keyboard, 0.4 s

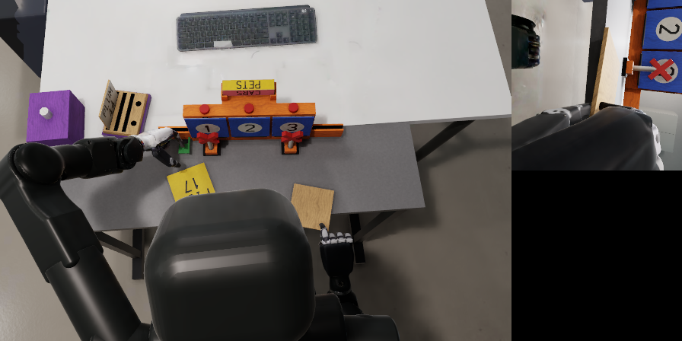R 152 1140 216, -33 33 88, -11 -94 32, 5, tips -21 98 164, -22 129 172, -27 102 120, -46 104 116, -64 103 111. L -216 1079 389, 47 84 -26, 5 27 96, 54, tips -6 82 167, -6 152 177, 7 100 122, 26 105 118, 44 108 116. Camera 1146, -2 95 31, 100 2 0

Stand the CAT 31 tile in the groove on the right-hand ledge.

R> d1 r39 w10 i9 q5 j3 x5 L> z5
